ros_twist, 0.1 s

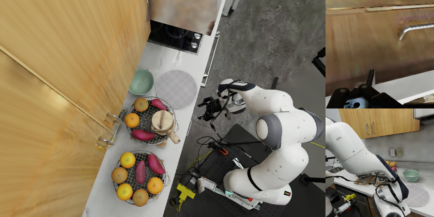R 415 -188 165, 46 58 -67, -55 78 29, 86. Camera 353 220 1510, 18 -20 -96, -76 -65 0

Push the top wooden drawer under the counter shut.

twist: {linear: {x: -0.002, y: 0.006, z: -0.002}, angular: {x: 0.03, y: -0.03, z: 0.00}}
gripper: {position: 0.088}
